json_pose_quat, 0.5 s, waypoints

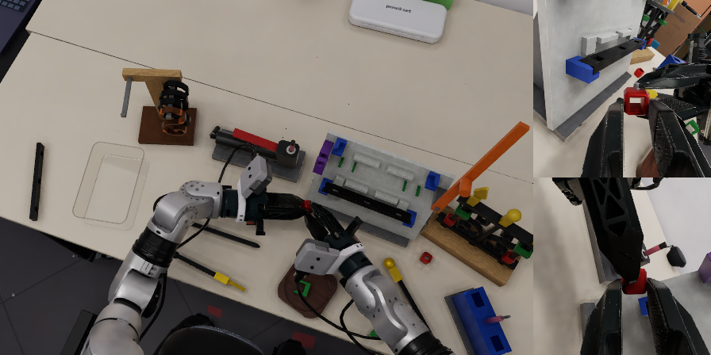R 334 -26 106, 61 76 -24, 58 -23 78, 18. L 337 -6 104, 32 -93 -17, -79 -36 50, 18. Camera 75 -34 922, 34 12 -93, 32 -95 0
{"right": {"position": [0.334, -0.026, 0.106], "rotation": [0.011, 0.481, 0.622, 0.618], "gripper": 0.018}, "left": {"position": [0.337, -0.006, 0.104], "rotation": [0.500, 0.717, -0.264, 0.408], "gripper": 0.018}}

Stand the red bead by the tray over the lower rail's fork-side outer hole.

{"right": {"position": [0.334, -0.026, 0.107], "rotation": [0.010, 0.481, 0.622, 0.618], "gripper": 0.006}, "left": {"position": [0.337, -0.006, 0.105], "rotation": [0.499, 0.717, -0.264, 0.409], "gripper": 0.029}}
